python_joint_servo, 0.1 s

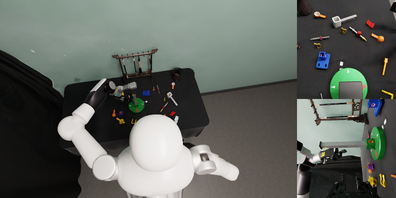R joints -12 40 -44 -110 113 -11 22, 348 -27 123, 79 62 4, 0 6 -100, 21. L joints -92 39 105 -71 -45 20 -59, 509 126 158, 4 -51 -86, -100 -5 -1, 28. Camera -40 21 1267, 43 -2 -90, -10 -99 -2
right.servo_j([-0.217, 0.706, -0.769, -1.911, 1.968, -0.189, 0.379])
right.gripper.move(0.021)
left.servo_j([-1.600, 0.685, 1.827, -1.234, -0.781, 0.347, -1.032])
left.gripper.move(0.028)

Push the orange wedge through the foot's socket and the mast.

right.servo_j([-0.135, 0.803, -0.785, -1.881, 1.841, -0.117, 0.364])
left.servo_j([-1.552, 0.757, 1.833, -1.217, -0.792, 0.257, -1.030])
left.gripper.move(0.029)
